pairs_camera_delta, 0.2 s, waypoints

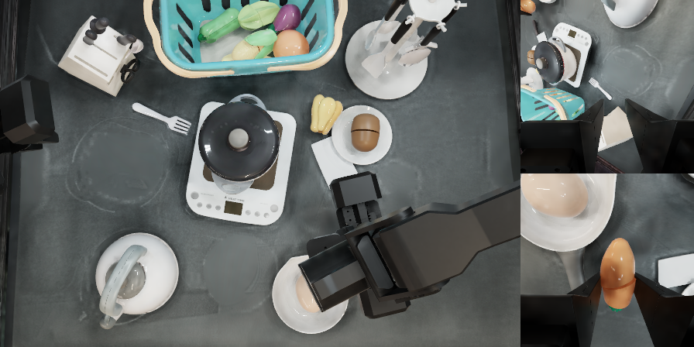R 146 102 651, 0 13 99, -23 -97 12, 31. L -268 -41 532, 42 6 91, -88 27 39, 25. Camera 706, 0 -12 -99

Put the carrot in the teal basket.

R: position x=-21 y=-9 z=-12 rotation rx=-1.5 ry=-1.6 rz=+6.3 grip=-5 | L: position x=+0 y=+0 z=+0 rotation rx=+0.0 ry=-0.1 rz=+0.0 grip=+1
